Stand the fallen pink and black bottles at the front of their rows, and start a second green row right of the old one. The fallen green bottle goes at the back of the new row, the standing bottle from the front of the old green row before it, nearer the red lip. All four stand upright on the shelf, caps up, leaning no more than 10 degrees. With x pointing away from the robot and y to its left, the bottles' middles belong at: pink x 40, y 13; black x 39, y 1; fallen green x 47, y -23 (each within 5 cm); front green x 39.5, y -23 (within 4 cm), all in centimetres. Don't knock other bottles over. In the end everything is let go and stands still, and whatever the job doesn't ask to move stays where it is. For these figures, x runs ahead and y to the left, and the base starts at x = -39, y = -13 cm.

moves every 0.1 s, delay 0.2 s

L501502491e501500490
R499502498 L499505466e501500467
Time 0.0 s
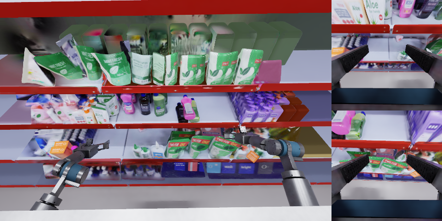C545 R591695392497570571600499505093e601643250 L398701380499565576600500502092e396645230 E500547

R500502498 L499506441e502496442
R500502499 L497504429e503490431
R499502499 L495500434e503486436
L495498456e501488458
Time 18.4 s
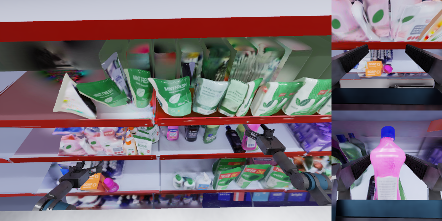C545 R616668392499523597600499501080e629635228 L402699352500565576600500500092e398638205 E500547

R500497493
R500495492499501500500
R501492490497501500500
R501491489496500500500
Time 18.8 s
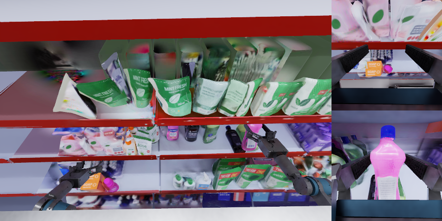C545 R616666388499522597600499501080e628634223 L402699352500565576600500500092e398638205 E500547

R500492488496500500500
R500493489496500500500
R501492489495500500500
R501495494
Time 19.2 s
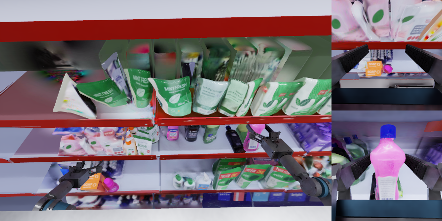C545 R616663383499529596600499501080e626635219 L402699352500565576600500500092e398638205 E500547

R501498499
hold
hold
hold
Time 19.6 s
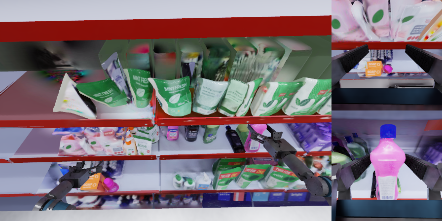C545 R616662381500532595600499501080e625635217 L402699352500565576600500500092e398638205 E500547

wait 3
R489501495e492502495
R465505484502499501500e471507483
R444506473503498501500e448508470
R440502467502500501500e437504465
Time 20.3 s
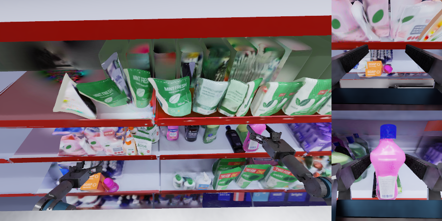C545 R610662379499530596600498502080e618635213 L402699352500565576600500500092e398638205 E500547

R452496470502502501500e441498468
R472496480e460496479
R491498492e484498492
R499500499
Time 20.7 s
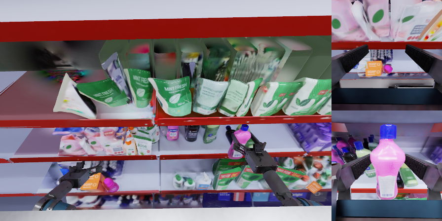C545 R590662367499527596600499501080e600636203 L402699352500565576600500500092e398638205 E500547

hold
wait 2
R480505502e480501502
R430511508504499500500e446501507
R386503512507497502500e426497512
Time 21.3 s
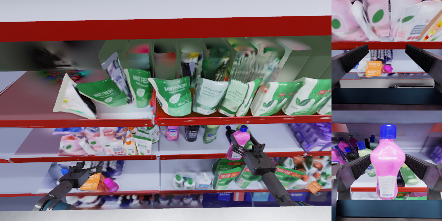C545 R587663367500527596600498501080e590636202 L402699352500565576600500500092e398638205 E500547

R399491509506496502500e440494511
R455491504503498501500e475496505
R493498501
hold
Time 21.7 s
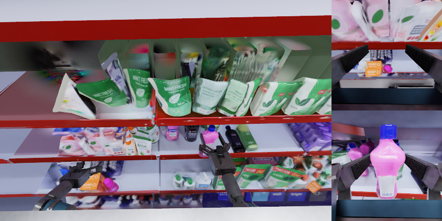C545 R551663370495520598600500505080e571635205 L402699352500565576600500500092e398638205 E500547

hold
hold
hold
R495501503e498501503
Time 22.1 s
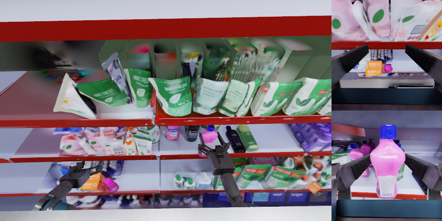C545 R551662370495519598600499505080e570635206 L402699352500565576600500500092e398638205 E500547

R482505509502500501500e494502511
R465508516503499502500e490504521
R449507519504497501500e485504528
R438502519506496500500e483503532
R432497517508495499500e482501533
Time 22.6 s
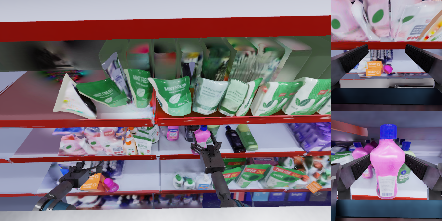C545 R541666375494517598600500506080e567636211 L402699352500565576600500500092e398638205 E500547

R436493513508494499500e484500530
R447490508506494499500e487499524
R467492504504496500500e492499514
R488496502e497499506
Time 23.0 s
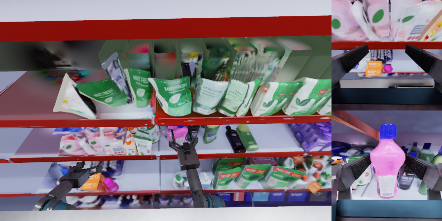C545 R511665381485506599599498515080e560636224 L402699352500565576600500500092e398638205 E500547

R498499500
hold
hold
hold
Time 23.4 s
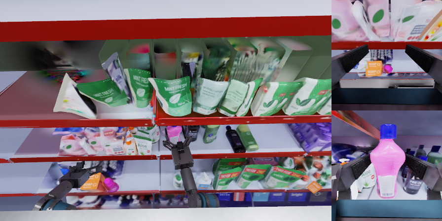C545 R508664381484504599599498516080e559636227 L402699352500565576600500500092e398638205 E500547

hold
R500505500499500499500
R500509500
R500510500498500500500
R500508500
R500508500498500500500
R500507500
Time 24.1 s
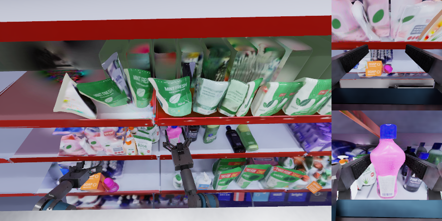C545 R508668381484507598599498516080e559636227 L402699352500565576600500500092e398638205 E500547

R500506500
R500506500499500499500
R500505500
R500505500e505503504
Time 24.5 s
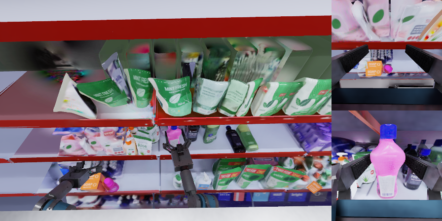C545 R508671381484509598599498516080e559636228 L402699352500565576600500500092e398638205 E500547

R500505500499501500500e506503504
R500504500
R500503500
R500503500499500500500
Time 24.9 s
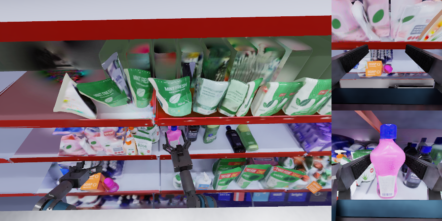C545 R508673381485510598599497515080e560637229 L402699352500565576600500500092e398638205 E500547

R500503500
R500503500
R500504500
R500504500
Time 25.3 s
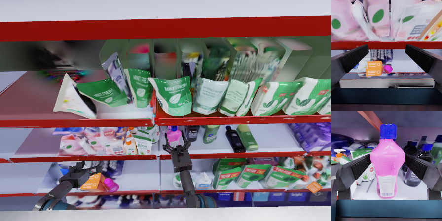C545 R508674381485511598599498515080e560637229 L402699352500565576600500500092e398638205 E500547

R500504500
R500503500e507503504
R500504500e508504504
R500503500
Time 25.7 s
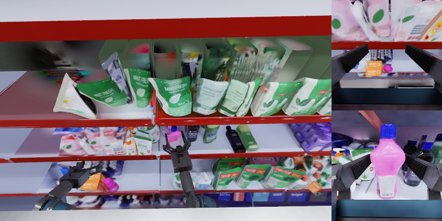C545 R508675381485510598599497515080e561637230 L402699352500565576600500500092e398638205 E500547

R500501500500499500514
R500501500500499500513
R500501500499500500509
hold
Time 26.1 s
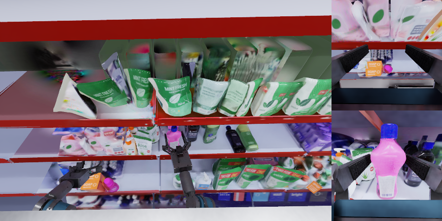C545 R508675381484510598599497516087e562638231 L402699352500565576600500500092e398638205 E500547

hold
hold
hold
hold
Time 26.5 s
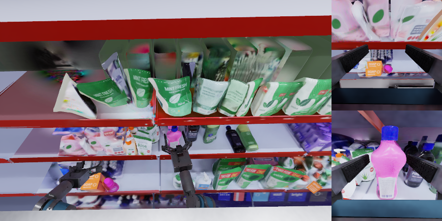C545 R508675382484510598599498516092e562638231 L402699352500565576600500500092e398638205 E500547

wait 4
R498500496e498499496
R494498488497500500500e493496485
R492496478494500501500e488492470
R494494470492500502500e483486460
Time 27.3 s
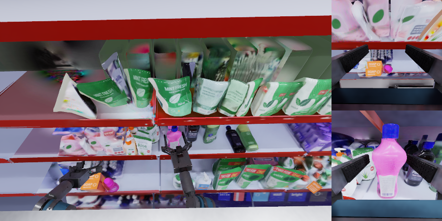C545 R507674379485512598599497516092e560637227 L402699352500565576600500500092e398638205 E500547

R500494467491500500500e481481455
R507493468491500500500e481478457
R513493472491500500500e482477462
R514496478493501498500e486480472
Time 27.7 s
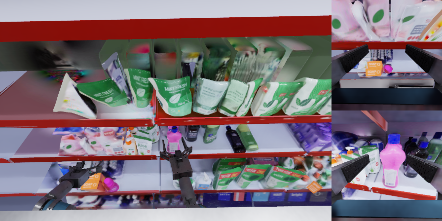C545 R507671366484524596599500516092e553630212 L402699352500565576600500500092e398638205 E500547

R510498486496501499500e492487484
R504500495e498496494
hold
hold
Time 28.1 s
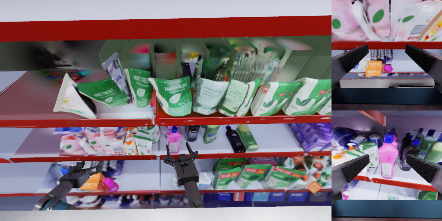C545 R511669360485530594599499515092e549624203 L402699352500565576600500500092e398638205 E500547

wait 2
R500502501500499500500e504503501
R500510504499496501500e513511506
R503520509498493501500e525521514
R510529514496491500500e536527522
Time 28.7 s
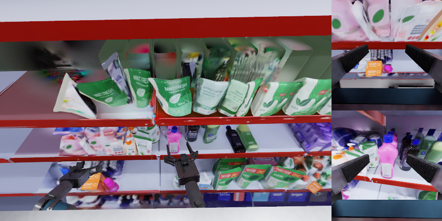C545 R511672361483531593598500518092e553627205 L402699352500565576600500500092e398638205 E500547

R521536519493490501500e547530530
R540543524492490495500e558531538
R559542529490493495500e564526544
R577538532487497494500e567518548
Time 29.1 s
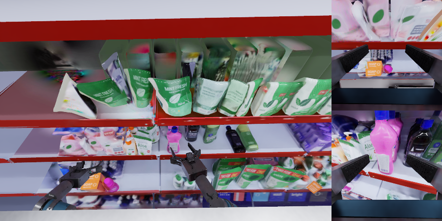C545 R517685367471539588595504530092e568636214 L402699352500565576600500500092e398638205 E500547

R596530535486502494500e568509550
R608519535487505493500e566500547
R612507531488509494500e561493542
R609496525490511494500e554488536
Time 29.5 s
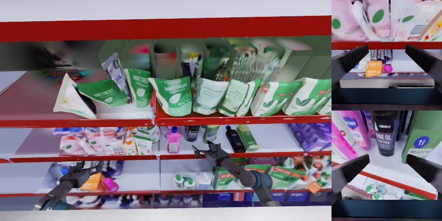C545 R552700380473558577595503531092e595643234 L402699352500565576600500500092e398638205 E500547

R594490518491511495500e544486529
R572488512494509496500e533488521
R542491507497505498500e519492511
R515497502e507497504
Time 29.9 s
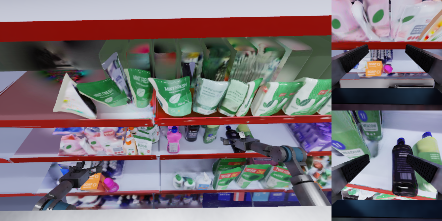C545 R595699390489570571599500515092e616639248 L402699352500565576600500500092e398638205 E500547

R503499501
hold
hold
hold
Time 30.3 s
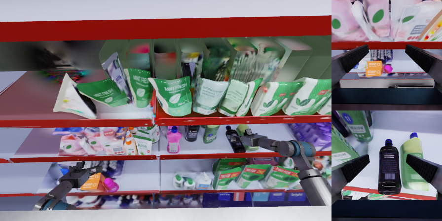C545 R602698391492572569599499512092e620637252 L402699352500565576600500500092e398638205 E500547

R499503506500500500495
R499505511500500500495
R499505513500500500494
R499505513500500500494
R498505513501499500494
R498506512
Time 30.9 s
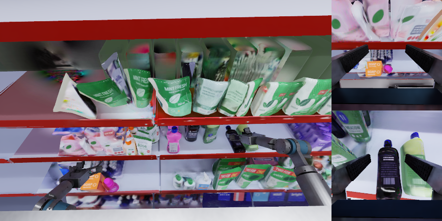C545 R602700396492572569599500512085e619637255 L402699352500565576600500500092e398638205 E500547

R499505511
R499504510
R499504509
R499505505
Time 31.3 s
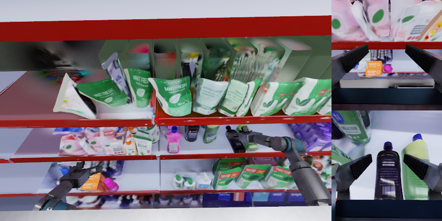C545 R602703400492571569599499512082e617636259 L402699352500565576600500500092e398638205 E500547

R499507502
R500507501
R500506501
R500506501
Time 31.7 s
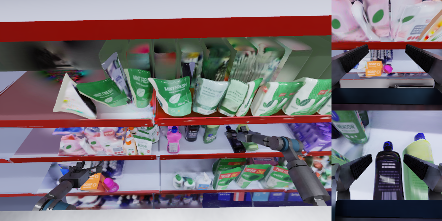C545 R602706402492571570599499512082e616636261 L402699352500565576600500500092e398638205 E500547

R499505501
R500505501
R500505501
R500504500
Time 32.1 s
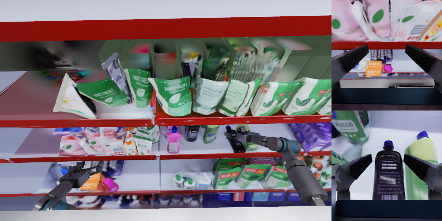C545 R601708402491571570599500513082e616636262 L402699352500565576600500500092e398638205 E500547

R500503500
R500503501
R500504501
R500504501
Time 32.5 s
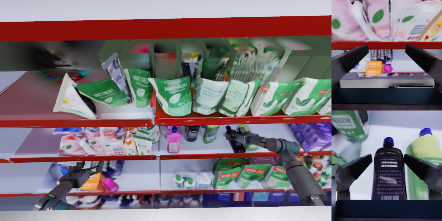C545 R601709402491571570599500513082e615636262 L402699352500565576600500500092e398638205 E500547

R500504501
R500503500
R500503500
R500504501
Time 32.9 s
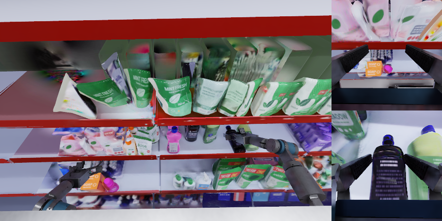C545 R602711403492571570599499513082e615636262 L402699352500565576600500500092e398638205 E500547

R500503501
hold
hold
hold
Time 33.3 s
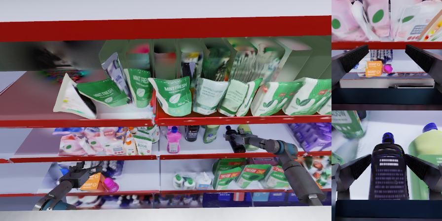C545 R602712403492571570599500512082e615636263 L402699352500565576600500500092e398638205 E500547

hold
R500500500500500500495
R500501500500500500495
R500500500500500500494
R500500500500500500494
R500500500500500500494
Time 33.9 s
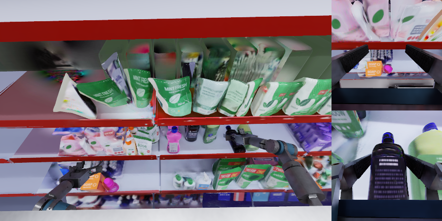C545 R602712403492571570599499512077e615636263 L402699352500565576600500500092e398638205 E500547

R500500499499500500494
R500500500500500500495
R500500500500500500495
R500494500501500500507
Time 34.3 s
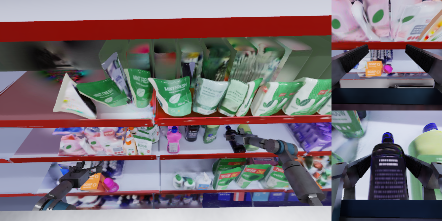C545 R602712403492571569599499513072e615636263 L402699352500565576600500500092e398638205 E500547

R500488500503501500500
R500486499503501500500
R500486499503500500500
R501487499504501500500
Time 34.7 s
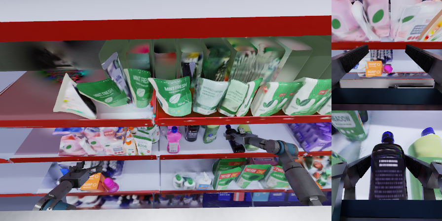C545 R601708403492569572599499512072e615636260 L402699352500565576600500500092e398638205 E500547

R501487499504501500500
R500487499503501500500
R500487498503501501500
R501487497503501501500
